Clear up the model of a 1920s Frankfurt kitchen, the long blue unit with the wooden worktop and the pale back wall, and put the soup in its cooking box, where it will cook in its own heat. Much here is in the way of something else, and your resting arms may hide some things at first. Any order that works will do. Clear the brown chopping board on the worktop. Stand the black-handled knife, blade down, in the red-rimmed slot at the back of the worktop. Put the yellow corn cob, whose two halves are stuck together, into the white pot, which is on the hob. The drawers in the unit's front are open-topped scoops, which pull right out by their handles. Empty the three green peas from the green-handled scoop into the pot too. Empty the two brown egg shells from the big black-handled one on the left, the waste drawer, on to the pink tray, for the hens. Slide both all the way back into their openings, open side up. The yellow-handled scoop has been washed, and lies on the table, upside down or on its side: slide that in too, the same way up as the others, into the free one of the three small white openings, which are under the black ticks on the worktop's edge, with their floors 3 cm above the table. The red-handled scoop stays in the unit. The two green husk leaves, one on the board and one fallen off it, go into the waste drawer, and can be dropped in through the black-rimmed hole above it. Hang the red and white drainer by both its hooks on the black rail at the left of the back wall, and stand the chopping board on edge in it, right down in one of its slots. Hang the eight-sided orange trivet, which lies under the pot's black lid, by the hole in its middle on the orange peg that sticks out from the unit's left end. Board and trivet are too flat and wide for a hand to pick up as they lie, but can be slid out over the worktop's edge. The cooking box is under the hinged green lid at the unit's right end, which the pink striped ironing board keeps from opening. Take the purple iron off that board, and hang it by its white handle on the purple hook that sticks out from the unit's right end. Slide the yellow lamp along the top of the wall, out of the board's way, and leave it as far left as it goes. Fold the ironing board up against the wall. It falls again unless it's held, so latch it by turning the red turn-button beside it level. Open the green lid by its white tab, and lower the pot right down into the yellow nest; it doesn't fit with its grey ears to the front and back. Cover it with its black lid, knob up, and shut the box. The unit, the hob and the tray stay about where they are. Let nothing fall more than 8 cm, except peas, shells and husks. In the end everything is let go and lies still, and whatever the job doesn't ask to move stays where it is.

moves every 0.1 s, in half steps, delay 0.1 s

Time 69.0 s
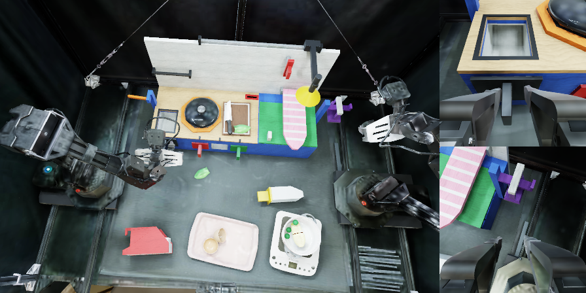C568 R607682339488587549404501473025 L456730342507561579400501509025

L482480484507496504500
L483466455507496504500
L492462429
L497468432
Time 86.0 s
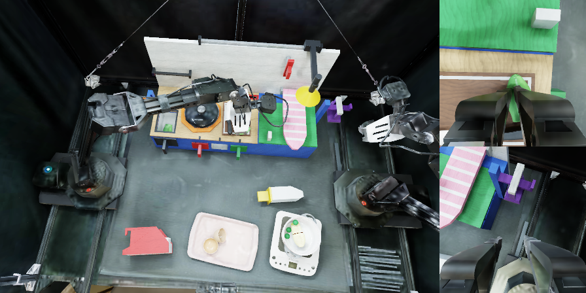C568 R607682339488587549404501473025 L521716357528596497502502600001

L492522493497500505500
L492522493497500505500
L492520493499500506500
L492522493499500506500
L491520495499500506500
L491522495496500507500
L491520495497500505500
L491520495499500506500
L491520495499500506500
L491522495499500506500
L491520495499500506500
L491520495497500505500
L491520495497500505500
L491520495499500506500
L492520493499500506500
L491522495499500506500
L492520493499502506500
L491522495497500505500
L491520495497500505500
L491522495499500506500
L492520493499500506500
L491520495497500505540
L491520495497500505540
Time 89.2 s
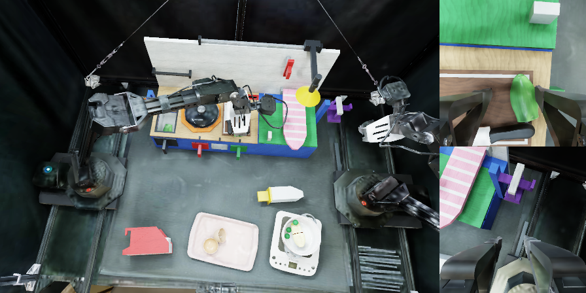C568 R607682339488587549404501473025 L520717356526597496502503600048

L491424511502498492500
L469410493502498492500
L444410473503498495500
L425426457
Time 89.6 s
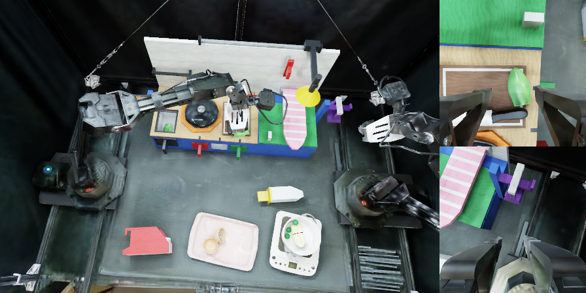C568 R607682339488587549404501473025 L517706355528596497503502600048

L423444446
L442468453498500503500
L460482466
L474496484
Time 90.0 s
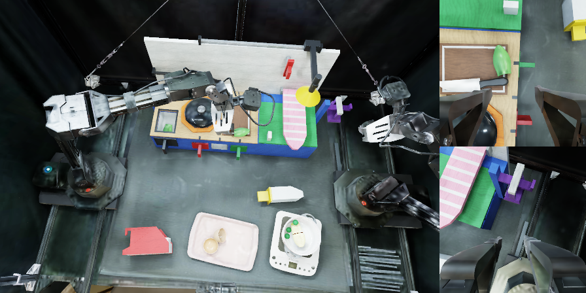C568 R607682339488587549404501473025 L506696347529596498503502600048

L485502493
L490504497
L492504498
L492504498
L492504498
L492504498
L495504497
L495504497
L495504497
L495504497
L494504499
L495504497
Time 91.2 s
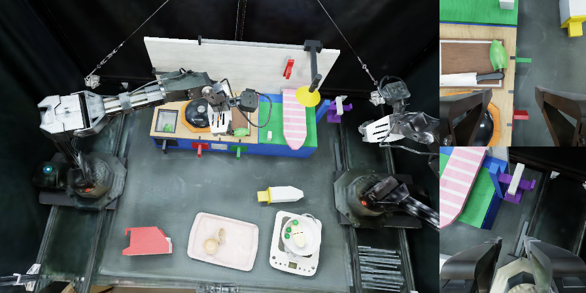C568 R607682339488587549404501473025 L504696346529596497502502600048

L497502498
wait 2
L519512514499500502500
L542526528498502503500
L564552541497502505500
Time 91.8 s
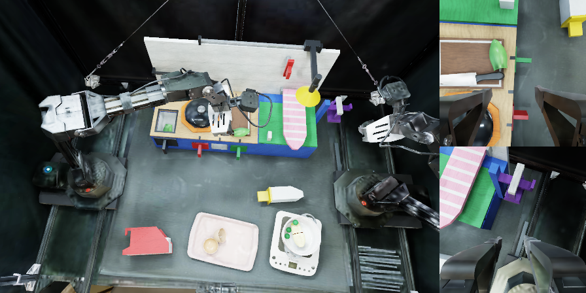C568 R607682339488587549404501473025 L506696347528596497503503600048

L571570548496502507500
L551566536497500505500
L526554523
L512530514
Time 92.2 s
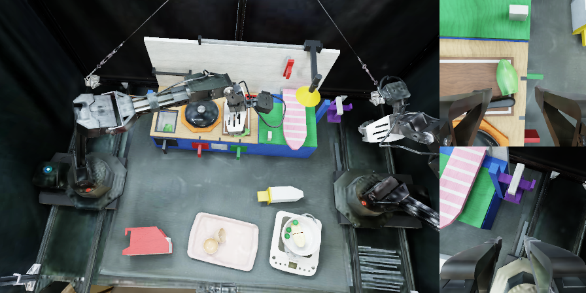C568 R607682339488587549404501473025 L515706351524597495504504600048

L505518510
L502512508
L499512509
L501512510
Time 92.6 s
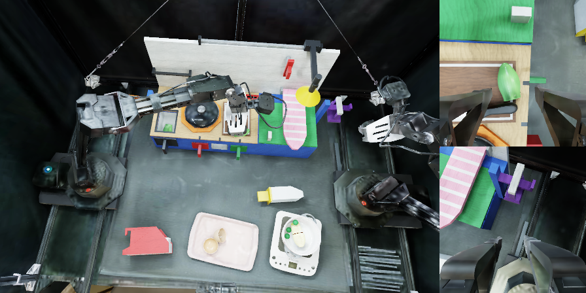C568 R607682339488587549404501473025 L517708351525597495504504600048

L501512510
L501512510
L502510508
L500512507
L499506509
L499506509
L502504508
L500504507
L502504508
L500504507
L499506509
L500502507
L500504507
L500504507
L500504507
L503512511
L504520512
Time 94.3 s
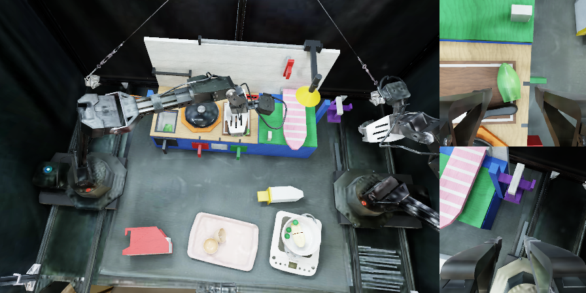C568 R607682339488587549404501473025 L517709352525597495504505600048

L505526510
L509528508
L508536502
L507542500
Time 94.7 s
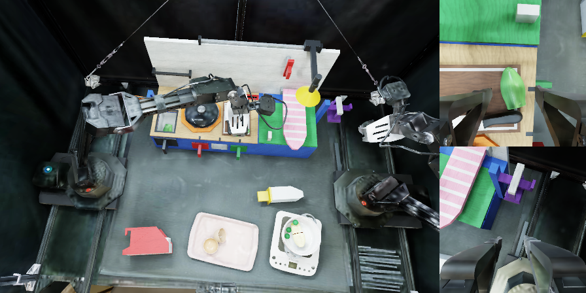C568 R607682339488587549404501473025 L518713353525597495504504600048

L505540496
L505536496498502503500
L501524494
L500514496
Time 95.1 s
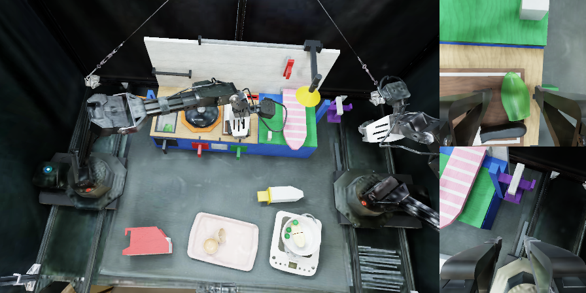C568 R607682339488587549404501473025 L519718353525597495504504600048

L500512496499500502460
L500516496499500502460
L500514493498502503464
L499514495498502503471
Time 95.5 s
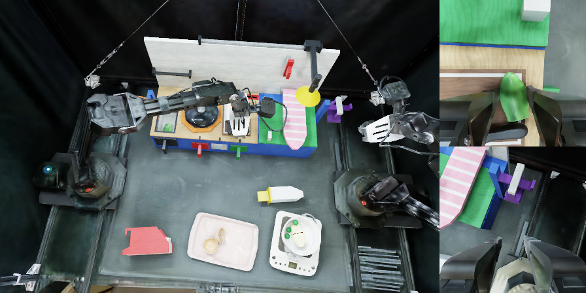C568 R607682339488587549404501473025 L520718354526597495503505600029

L497514493498502503471
L498514492499502502471
L498514496
L499514495
L496514495
